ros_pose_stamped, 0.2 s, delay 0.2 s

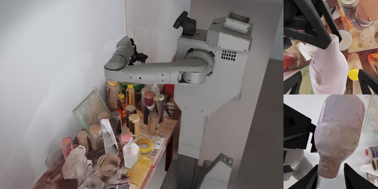R 387 -98 373, 82 56 13, 0 22 -97, 37. L 442 -109 384, -37 -16 -92, 27 93 -27, 83. Camera -231 1540 1373, 31 -77 -56, -93 -37 0
right_pose: {position: {x: 0.3873, y: -0.0978, z: 0.3734}, orientation: {x: -0.552, y: 0.360, z: -0.288, w: 0.695}}
right_gripper: {position: 0.0371}
left_pose: {position: {x: 0.4416, y: -0.1086, z: 0.3841}, orientation: {x: -0.157, y: -0.966, z: 0.112, w: 0.172}}
left_gripper: {position: 0.0829}

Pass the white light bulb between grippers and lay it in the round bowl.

right_pose: {position: {x: 0.3874, y: -0.0978, z: 0.3734}, orientation: {x: -0.552, y: 0.360, z: -0.288, w: 0.695}}
right_gripper: {position: 0.0181}
left_pose: {position: {x: 0.4365, y: -0.1112, z: 0.3687}, orientation: {x: -0.157, y: -0.966, z: 0.112, w: 0.173}}
left_gripper: {position: 0.0830}
